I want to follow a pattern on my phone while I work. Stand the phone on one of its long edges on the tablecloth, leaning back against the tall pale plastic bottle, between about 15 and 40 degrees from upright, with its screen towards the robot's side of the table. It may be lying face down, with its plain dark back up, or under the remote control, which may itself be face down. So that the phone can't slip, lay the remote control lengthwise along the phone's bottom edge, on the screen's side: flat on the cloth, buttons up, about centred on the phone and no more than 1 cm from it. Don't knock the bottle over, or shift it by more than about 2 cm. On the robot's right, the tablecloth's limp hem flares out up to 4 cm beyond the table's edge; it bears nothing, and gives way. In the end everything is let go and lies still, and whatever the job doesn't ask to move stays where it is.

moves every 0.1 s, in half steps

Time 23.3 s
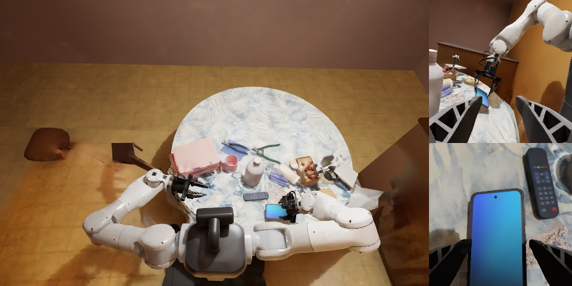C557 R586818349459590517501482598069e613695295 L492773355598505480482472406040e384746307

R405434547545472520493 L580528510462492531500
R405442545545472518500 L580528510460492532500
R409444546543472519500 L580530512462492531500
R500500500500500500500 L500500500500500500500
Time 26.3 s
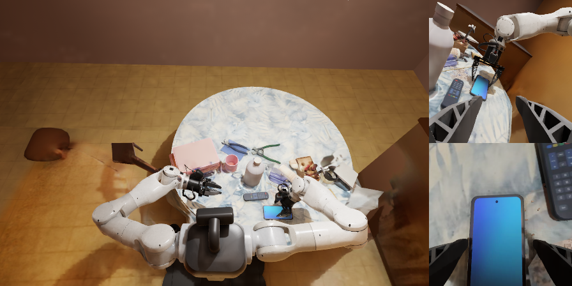C557 R586827350465592484501517598081e620717301 L506779358596521483497446416040e388750315

R502504502
R502506500500502498500
R504504499
R502504500
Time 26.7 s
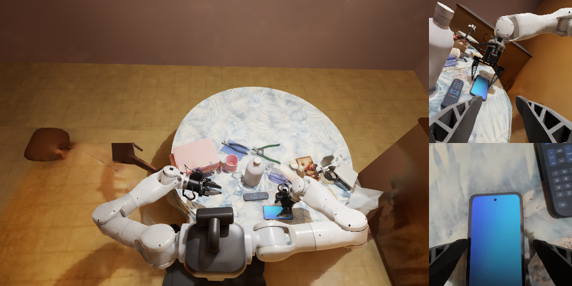C557 R586828350466593484502517598081e620718301 L506779358596521483497446416040e388750315

R502506500
R502506500
R504506499
R504506499
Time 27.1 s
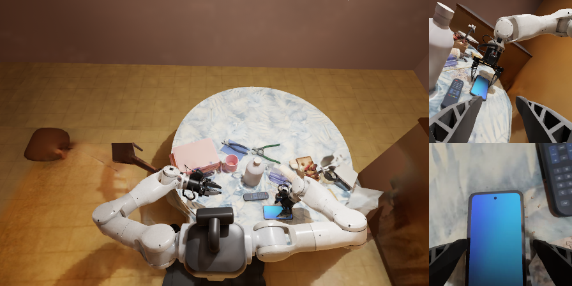C557 R586829350466593484502517598081e621719301 L506779358596521483497446416040e388750315

R502504500
R502504502
R502506502
R502506500
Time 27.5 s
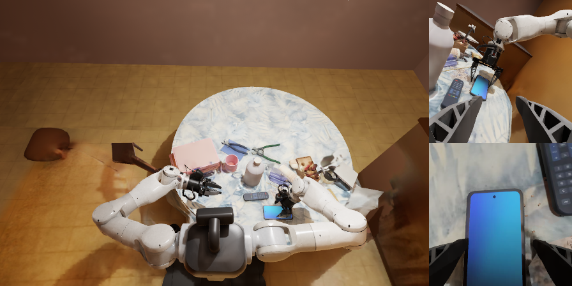C557 R587830350466593484502517598081e621720301 L506779358596521483497446416040e388750315

R502506500
R502506500
R500504500
R502504500
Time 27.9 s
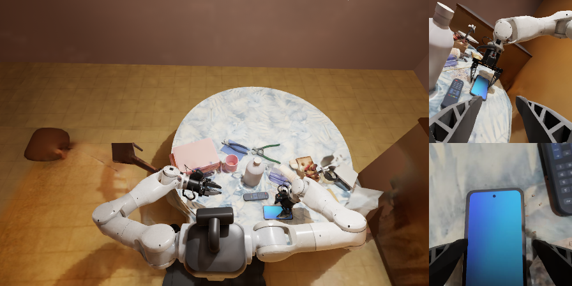C557 R586831350465593484502517598081e621721301 L506779358596521483497446416040e388750315

R502506500
R502506502
R500506502
R502504500
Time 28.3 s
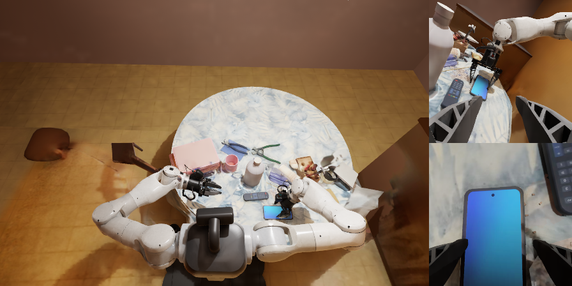C557 R586832350465593484502517598081e621722301 L506779358596521483497446416040e388750315

R502504500
R502506500
R502506500
R502504500
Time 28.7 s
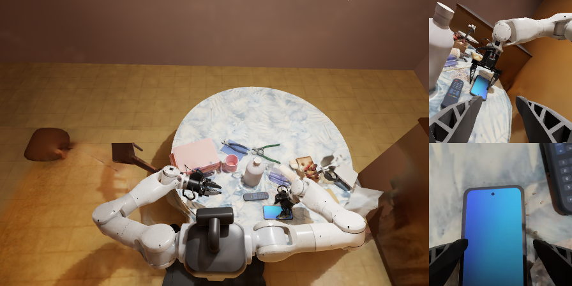C557 R587833350465593484502517598081e621723301 L506779358596521483497446416040e388750315

R502504500
R502506500
R502506502
R502506500
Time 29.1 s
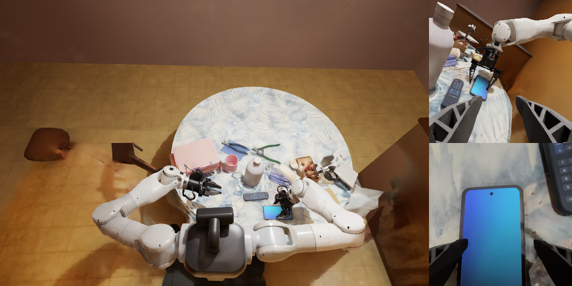C557 R586833351465593485501517599081e621724301 L506779358596521483497446416040e388750315

R500500500
hold
hold
hold
R499498496
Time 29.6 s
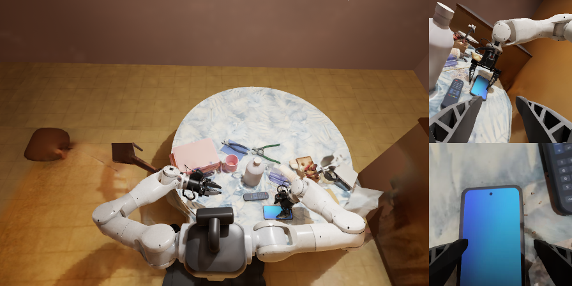C557 R586833351466593485502517598081e621724301 L506779358596521483497446416040e388750315

R501498492
R499496492
R499498492502498502500
R499500492
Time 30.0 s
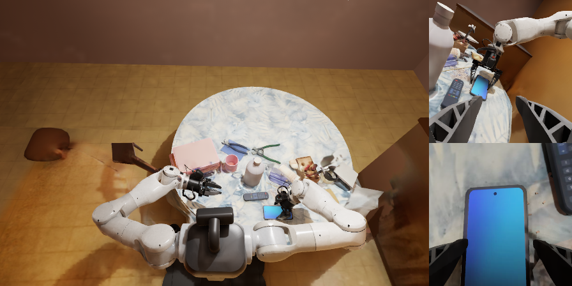C557 R587833349465593485502516599081e621721301 L506779358596521483497446416040e388750315

R499500492
R497500494502500500500
R497500496506500499500
R499502494506500501500
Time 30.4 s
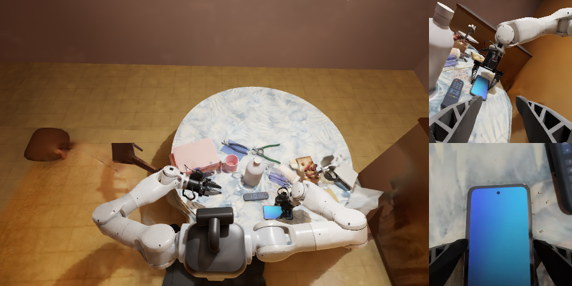C557 R587833348466593487502514599081e620718302 L506779358596521483497446416040e388750315

R499502494506500501500
R499500496
R497500494506498501500
R497502496510498501500
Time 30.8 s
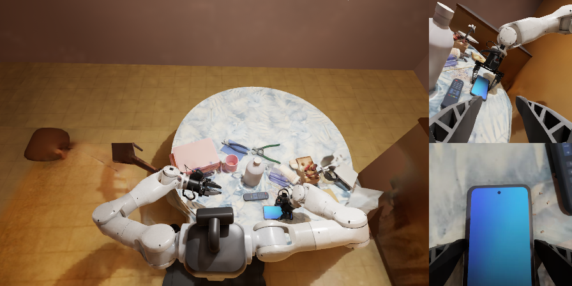C557 R587834348465593492502509600081e620715302 L506779358596521483497446416040e388750315

R499504492508500499500
R499502494
R499502494506498501500
R499504496510498501500
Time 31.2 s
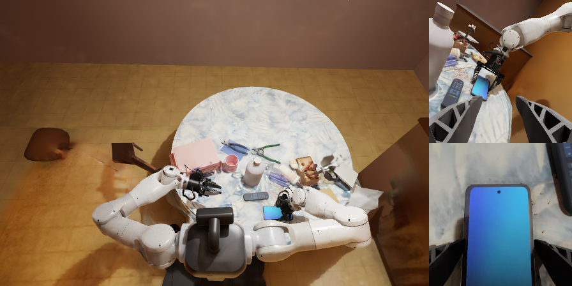C557 R587834347466594498502502600081e619711302 L506779358596521483497446416040e388750315

R499504492508500499500
R497500494504500499483
R497500496500498500483
R498500498500498502485
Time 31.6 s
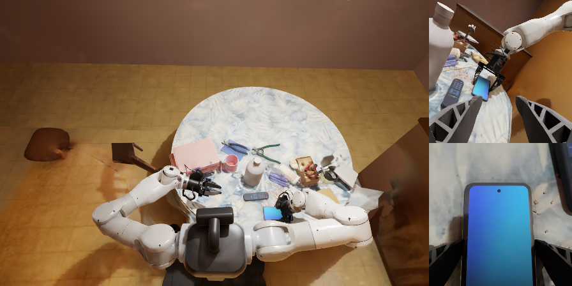C557 R587835347466594501501500600080e619710302 L506779358596521483497446416040e388750315

R498500500500500502485
R500500500500500500485
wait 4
R500478500 L514506502493498505500
R500456500 L529512506485496512500
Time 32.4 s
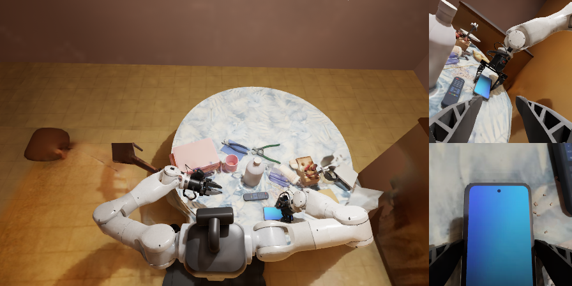C557 R587832346466594500501500600080e618707301 L508780359596523483500442418040e389750317

R481436513513494504490 L545516506480496517500
R462428521524490511490 L552520509476494519500
R453432524530486514490 L556522509475494521500
R449442527532484514490 L556522509475494521500
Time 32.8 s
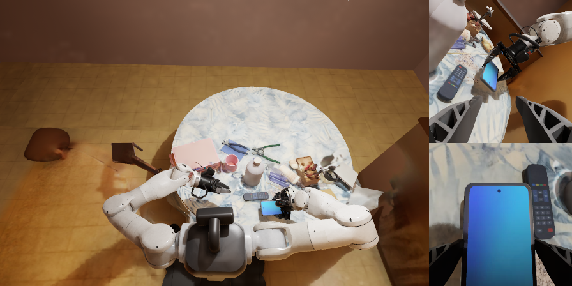C557 R580820351459591512495485599080e614696298 L518784361593533483512430429040e395753325

R445450527532484516490 L558524509475494521500
R445452529534484516490 L560526508475494523500
R447454527534484516490 L563528506477494521500
R445454527534484516490 L567532505478494519500
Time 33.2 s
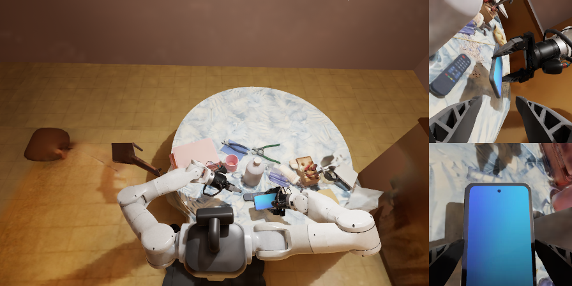C557 R569810357447580528486460590080e612694293 L530789362588544480527421445040e406756336

R453460524530488514490 L556532499485498512500
R456466522524488513490 L546526494
R475482511513494508490 L526516497e518496514
R491494505 L508506497e503490508
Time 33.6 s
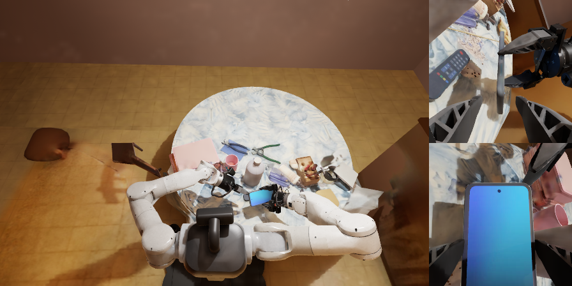C557 R562803361439570536483444581080e613695291 L540794361585547478531419450040e415757342

R498498500
hold
hold
L516508496
L531518492500496498500
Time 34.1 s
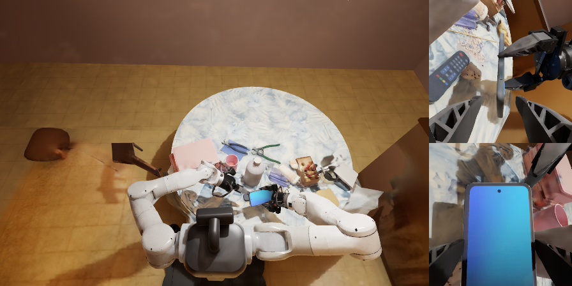C557 R561803361438570536484444581080e613695291 L542795361586547479532419450040e416757343

L543526486
L545528486
L539522489500500500486
L531520492500500500486
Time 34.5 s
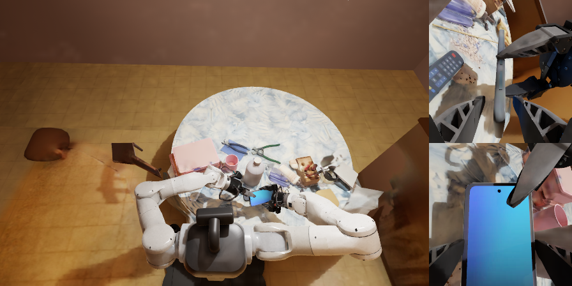C557 R561803361438570536484443581080e613695291 L550799359586546479531419451030e422761344

L518512496500500502467
L506504497500500502473
L500500500500500500488
L500502502500500500491
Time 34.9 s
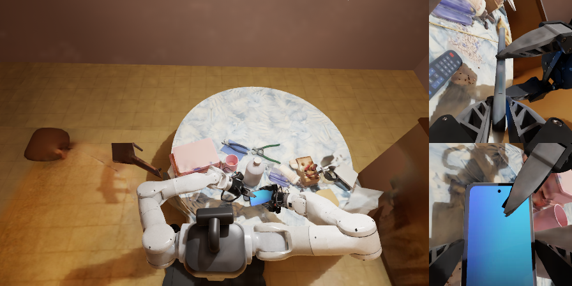C557 R561803361438570536484443581080e613695291 L552800358586546479532419451010e424762345

L500502502500500500491
L500502502500500500491
hold
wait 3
R500500500500500500514
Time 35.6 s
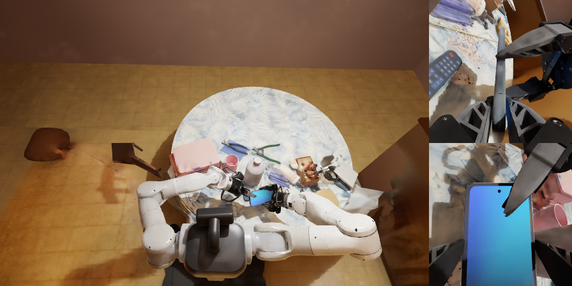C557 R561803361438570537484443581081e613695290 L552800358586546479531419451010e424762345

hold
hold
L501494496
L501494496
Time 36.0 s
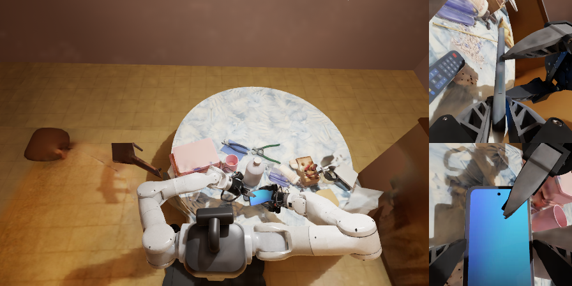C557 R561803361438570536484443581081e613695290 L552801359586547479532419451010e424762345

R519486491 L501496496
R536470483
R570466483
R599468487
